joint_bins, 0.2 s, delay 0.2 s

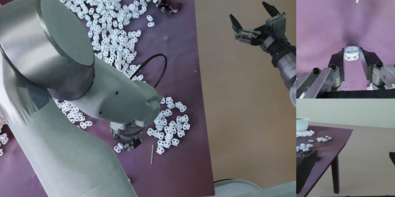R joints -77 78 31 115 10 -22 -7, 546 -190 156, 95 18 -24, 19 -98 1, 100. L joints 125 77 -46 -118 -120 31 -11, 273 232 17, -14 24 -96, -86 -51 -1, 21. Camera 135 184 965, 26 -6 -96, -22 -97 0

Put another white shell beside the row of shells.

128 128 128 128 128 128 128 255 123 128 128 126 127 130 130 17
